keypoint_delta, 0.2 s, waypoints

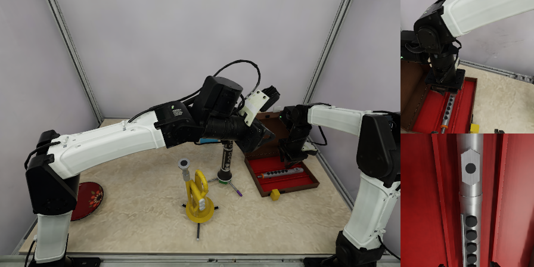R 342 582 516, -2 100 1, 18 1 -98, 33. L 167 313 382, 87 37 33, 36 -1 -93, 36. Camera 659, 0 64 77, 100 0 0

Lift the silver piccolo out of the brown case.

R500527500502501494500500503 L500500500498500504502500496
